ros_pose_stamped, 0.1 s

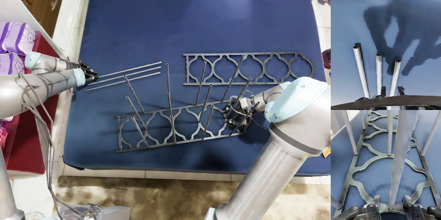R 537 -238 22, -17 65 -74, 97 25 0, 43. L 695 445 38, 22 -62 -76, 92 38 -4, 22. Camera 157 -40 1104, 34 9 -94, 11 -99 -5
right_pose: {position: {x: 0.5368, y: -0.2382, z: 0.0222}, orientation: {x: -0.571, y: -0.739, z: -0.221, w: 0.283}}
right_gripper: {position: 0.0429}
left_pose: {position: {x: 0.6952, y: 0.4451, z: 0.0384}, orientation: {x: 0.514, y: 0.784, z: -0.210, w: 0.278}}
left_gripper: {position: 0.0220}

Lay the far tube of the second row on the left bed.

right_pose: {position: {x: 0.5365, y: -0.2382, z: 0.0222}, orientation: {x: -0.571, y: -0.739, z: -0.220, w: 0.282}}
right_gripper: {position: 0.0417}
left_pose: {position: {x: 0.6787, y: 0.4112, z: 0.0936}, orientation: {x: 0.469, y: 0.848, z: -0.173, w: 0.175}}
left_gripper: {position: 0.0222}
